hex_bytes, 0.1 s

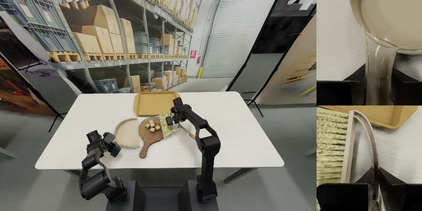R 136 771 550, 0 93 37, 96 -11 27, 4. L -344 803 385, -4 82 57, 84 34 -42, 19. Camera 836, -1 74 68, 100 2 0

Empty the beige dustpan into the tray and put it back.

8097BE7FB800800800FFF800800800800800800FFF
